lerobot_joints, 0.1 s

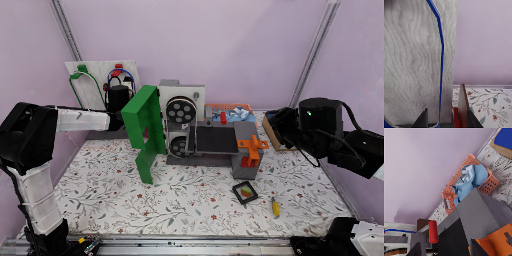R joints 45 55 51 -19 30 71, 285 -244 295, 93 18 -31, -17 -56 -81, 49. L joints -18 109 71 23 -20 -4, 549 269 217, 98 0 -21, 0 -100 0, 42. Camera -174 6 647, 77 1 -64, 0 -100 -1
{"right_j1.pos": 45.1, "right_j2.pos": 55.0, "right_j3.pos": 51.0, "right_j4.pos": -19.5, "right_j5.pos": 30.2, "right_j6.pos": 71.0, "right_grip.pos": 52, "left_j1.pos": -18.3, "left_j2.pos": 108.9, "left_j3.pos": 71.4, "left_j4.pos": 23.0, "left_j5.pos": -19.6, "left_j6.pos": -4.5, "left_grip.pos": 45}

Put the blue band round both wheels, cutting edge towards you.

{"right_j1.pos": 45.1, "right_j2.pos": 55.0, "right_j3.pos": 51.0, "right_j4.pos": -19.5, "right_j5.pos": 30.2, "right_j6.pos": 71.0, "right_grip.pos": 52, "left_j1.pos": -18.1, "left_j2.pos": 108.7, "left_j3.pos": 71.4, "left_j4.pos": 22.6, "left_j5.pos": -19.6, "left_j6.pos": -4.2, "left_grip.pos": 43}
